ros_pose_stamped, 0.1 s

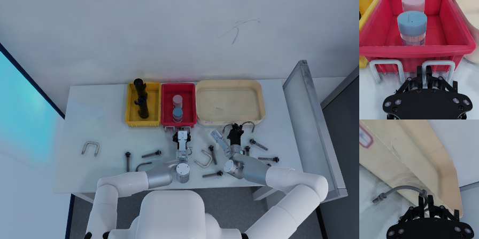R 543 -282 75, 94 -13 -30, 18 -57 80, 7. L 537 -15 36, 96 3 -29, 3 -100 -1, 6. Camera 10 -15 1262, 43 1 -90, 1 -100 0
right_pose: {position: {x: 0.5427, y: -0.2818, z: 0.0752}, orientation: {x: 0.733, y: 0.338, z: 0.499, w: 0.316}}
right_gripper: {position: 0.0072}
left_pose: {position: {x: 0.5369, y: -0.0155, z: 0.0362}, orientation: {x: -0.804, y: -0.011, z: -0.595, w: 0.012}}
left_gripper: {position: 0.0063}

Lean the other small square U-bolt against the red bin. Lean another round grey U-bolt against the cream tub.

right_pose: {position: {x: 0.5482, y: -0.2821, z: 0.0723}, orientation: {x: 0.732, y: 0.337, z: 0.500, w: 0.317}}
right_gripper: {position: 0.0000}
left_pose: {position: {x: 0.5422, y: -0.0146, z: 0.0322}, orientation: {x: -0.804, y: -0.014, z: -0.594, w: 0.012}}
left_gripper: {position: 0.0000}
